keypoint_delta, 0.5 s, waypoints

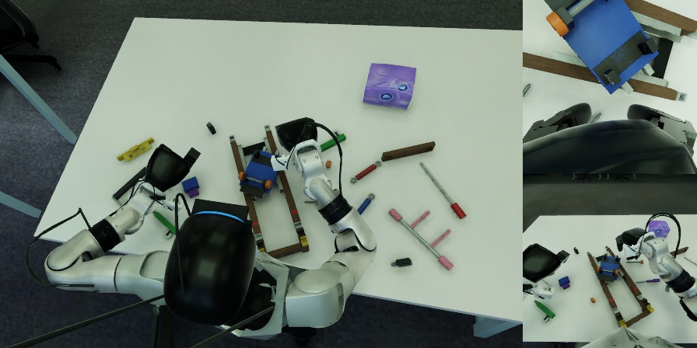R -44 818 475, -27 96 7, -47 -19 86, 38, tips -30 64 129, -31 109 124, -56 44 53. L -302 797 442, 1 88 47, 81 -29 51, 38, tips 25 60 123, 30 110 125, 53 40 49. Camera 902, -12 88 45, 99 14 0

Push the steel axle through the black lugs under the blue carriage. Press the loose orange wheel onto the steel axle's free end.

R609540494420473506487490512t500499500i500501500 L521534438551487489540466567t500500500i500500500
